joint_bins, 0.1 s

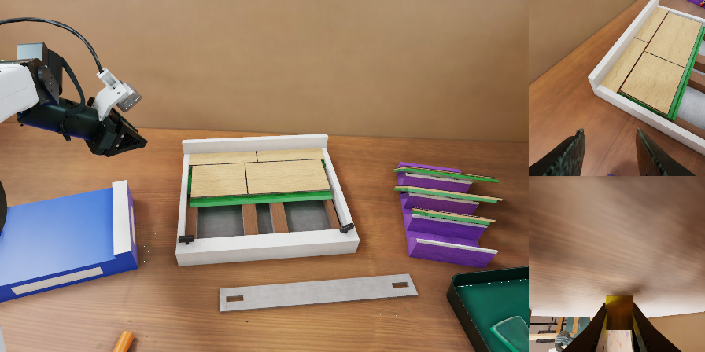R joints -43 141 109 -72 34 -66, 231 -603 20, -53 -26 -81, 44 -90 0, 19. L joints 13 126 108 -47 44 56, 523 263 161, 47 -60 -65, -78 -62 0, 41. Camera -19 8 590, 72 0 -69, 3 -100 3

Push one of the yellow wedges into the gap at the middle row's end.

130 123 131 125 127 131 18 128 128 128 128 128 128 110
